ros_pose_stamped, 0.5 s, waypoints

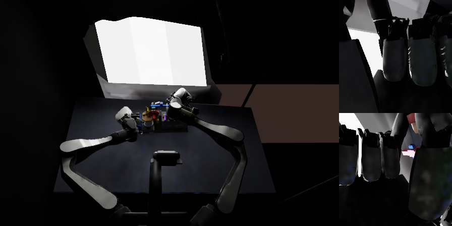R 548 -124 194, -1 -28 -96, -100 0 1, 13, tips 30 92 68, 32 54 72, 19 75 5, 35 73 -7, 50 72 -24. L 532 173 112, 65 -58 -49, 64 77 -5, 16, tips 38 -99 65, 37 -56 67, 19 -76 8, 34 -73 -5, 46 -74 -24. Camera -130 -3 1137, 57 -1 -82, 0 -100 2
right_pose: {position: {x: 0.5479, y: -0.1244, z: 0.1944}, orientation: {x: 0.700, y: -0.699, z: 0.099, w: 0.104}}
right_gripper: {position: 0.0129}
right_thumb: {thumb_x: 0.0298, thumb_y: 0.0924, thumb_z: 0.0679}
right_index: {index_x: 0.0317, index_y: 0.0535, index_z: 0.0719}
right_middle: {middle_x: 0.0192, middle_y: 0.0754, middle_z: 0.0049}
right_ring: {ring_x: 0.0353, ring_y: 0.0730, ring_z: -0.0072}
right_little: {little_x: 0.0497, little_y: 0.0721, little_z: -0.0240}
left_pose: {position: {x: 0.5321, y: 0.1727, z: 0.1121}, orientation: {x: 0.283, y: 0.814, z: -0.194, w: 0.468}}
left_gripper: {position: 0.0162}
left_thumb: {thumb_x: 0.0384, thumb_y: -0.0987, thumb_z: 0.0653}
left_index: {index_x: 0.0373, index_y: -0.0563, index_z: 0.0673}
left_middle: {middle_x: 0.0191, middle_y: -0.0759, middle_z: 0.0080}
left_ring: {ring_x: 0.0341, ring_y: -0.0735, ring_z: -0.0054}
left_little: {little_x: 0.0458, little_y: -0.0737, little_z: -0.0241}

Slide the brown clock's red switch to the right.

right_pose: {position: {x: 0.5485, y: -0.1081, z: 0.1960}, orientation: {x: 0.713, y: -0.689, z: 0.093, w: 0.092}}
right_gripper: {position: 0.0253}
right_thumb: {thumb_x: 0.0297, thumb_y: 0.0953, thumb_z: 0.0687}
right_index: {index_x: 0.0318, index_y: 0.0523, index_z: 0.0724}
right_ring: {ring_x: 0.0352, ring_y: 0.0730, ring_z: -0.0072}
left_pose: {position: {x: 0.5298, y: 0.1726, z: 0.1080}, orientation: {x: 0.286, y: 0.817, z: -0.194, w: 0.462}}
left_gripper: {position: 0.0265}
left_thumb: {thumb_x: 0.0383, thumb_y: -0.1000, thumb_z: 0.0656}
left_index: {index_x: 0.0373, index_y: -0.0557, index_z: 0.0675}
left_middle: {middle_x: 0.0192, middle_y: -0.0759, middle_z: 0.0081}
